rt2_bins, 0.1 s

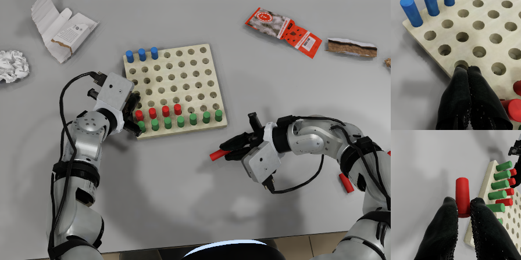R 281 -61 56, 7 82 -57, 68 38 63, 12. L 424 108 24, 64 -48 -60, -60 -80 -1, 0. Camera 7 31 963, 34 -4 -94, -11 -99 0

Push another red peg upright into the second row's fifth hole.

0 133 131 132 117 118 130 255 128 128 128 128 128 128 255
